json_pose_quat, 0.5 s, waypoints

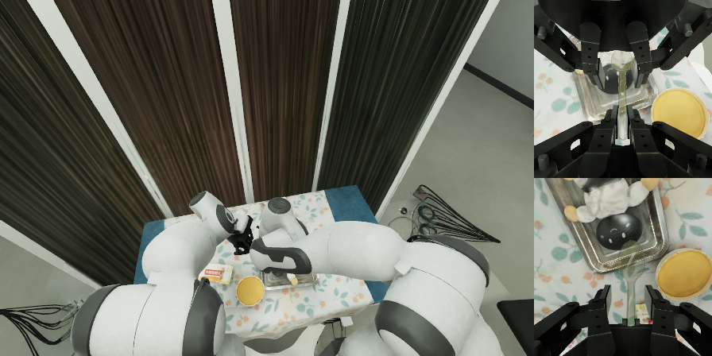R 357 48 177, 5 16 -99, -94 33 1, 38. L 371 99 180, -17 -47 -87, -94 34 -1, 9. Camera -82 52 1092, 67 -4 -74, -9 -100 -3
{"right": {"position": [0.357, 0.048, 0.177], "rotation": [0.064, -0.576, 0.813, 0.051], "gripper": 0.038}, "left": {"position": [0.371, 0.099, 0.180], "rotation": [0.210, 0.552, -0.793, 0.150], "gripper": 0.009}}

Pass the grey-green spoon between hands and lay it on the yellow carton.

{"right": {"position": [0.366, -0.033, 0.245], "rotation": [0.072, -0.580, 0.810, 0.050]}, "left": {"position": [0.375, 0.162, 0.155], "rotation": [0.213, 0.553, -0.791, 0.148], "gripper": 0.000}}
